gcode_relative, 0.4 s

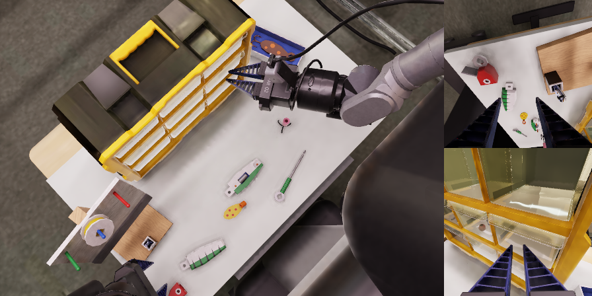R 399 -168 165, 85 49 -21, 50 -87 0, 18. L 205 262 87, -1 -28 -96, 98 -18 4, 55. Camera 178 82 1016, 14 -14 -98, -71 -71 0

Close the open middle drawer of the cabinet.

T1 G91 G1 X-0.4 Y-0.2 Z-0.5 A0.1 B0.1 C-0.2 S17.6
T2 G91 G1 X0.0 Y0.0 Z0.0 A0.0 B0.0 C0.0 S55.0
